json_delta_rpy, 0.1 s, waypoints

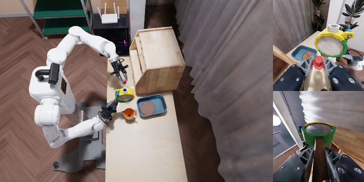R 371 -25 211, 64 47 61, 67 4 -74, 24. L 450 88 308, 36 -75 -55, -89 -46 4, 21. Camera 472 -586 1431, 5 46 -89, 100 -9 1

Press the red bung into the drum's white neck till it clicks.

{"right": {"position": {"x": -0.2, "y": -0.6, "z": 0.5}, "grip": 0.00}, "left": {"position": {"x": 2.2, "y": -12.1, "z": 31.4}, "rotation": {"roll": 0.1, "pitch": -0.3, "yaw": -2.5}, "grip": 0.00}}
